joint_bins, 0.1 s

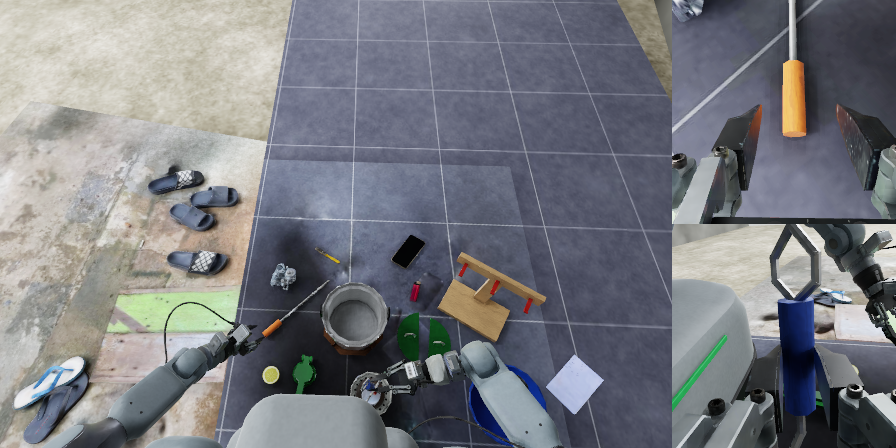R joints -73 34 6 98 35 22 -76, 198 -101 323, -22 95 -21, 98 22 -2, 20. L joints 65 -30 14 -86 -34 1 15, 384 271 94, 51 -47 -72, -71 -70 -5, 48. Camera 73 -28 1434, 49 3 -87, 4 -100 -1

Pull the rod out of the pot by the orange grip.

130 131 126 123 126 130 127 0 128 128 128 128 128 128 128 121
